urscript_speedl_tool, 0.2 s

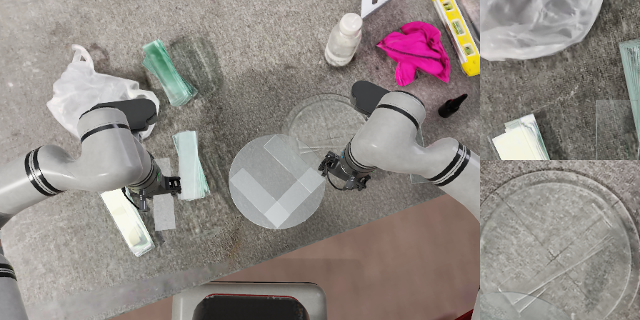R 175 835 163, 0 100 0, 88 0 -47, 51. L -166 801 130, -1 100 -1, 99 1 13, 38. Camera 880, -2 97 23, 100 2 0

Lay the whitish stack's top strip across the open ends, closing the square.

speedl(in_tool([0.086, 0.080, -0.002, -0.04, 0.02, -0.22]), a=5) # right
rq_move(43) # right
speedl(in_tool([0.029, 0.122, 0.001, 0.00, 0.03, 0.44]), a=5) # left
rq_move(146) # left
